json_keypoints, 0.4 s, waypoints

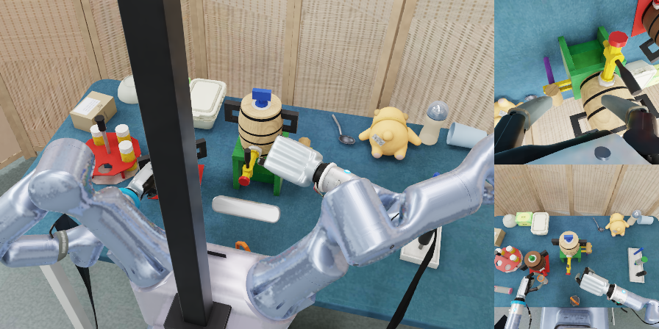R 313 -62 249, 60 21 -77, 4 96 29, 49, tips 3 65 133, 5 135 140, -7 87 84, -25 86 81, -44 91 80. L 298 181 147, 38 -87 -33, 91 42 -6, 37, tips 0 65 136, 1 125 145, 11 83 87, 29 84 82, 48 90 80. Camera -438 -171 1050, 67 17 -72, 24 -97 0
{"right": {"points": [240.5, -86.9, 341.7, 311.8, -95.2, 239.5, 314.3, -28.9, 259.3], "thumb": [3.2, 64.8, 132.8], "index": [5.1, 135.0, 140.4], "middle": [-6.9, 86.8, 83.7], "ring": [-25.1, 86.3, 80.8], "little": [-44.3, 91.0, 80.1]}, "left": {"points": [252.5, 285.1, 186.3, 323.9, 193.2, 145.5, 272.3, 169.3, 148.7], "thumb": [-0.4, 65.1, 136.4], "index": [0.9, 124.8, 144.7], "middle": [11.1, 82.6, 86.9], "ring": [29.0, 83.6, 82.3], "little": [47.8, 89.5, 80.0]}}

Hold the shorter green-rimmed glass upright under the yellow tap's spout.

{"right": {"points": [277.3, -195.4, 350.5, 318.0, -197.6, 231.3, 347.6, -135.9, 264.6], "thumb": [3.2, 65.4, 132.8], "index": [5.1, 134.4, 140.3]}, "left": {"points": [229.6, 374.0, 202.7, 316.0, 299.7, 160.0, 284.7, 273.7, 161.4], "thumb": [-0.4, 64.8, 136.5], "index": [0.9, 124.3, 144.6]}}
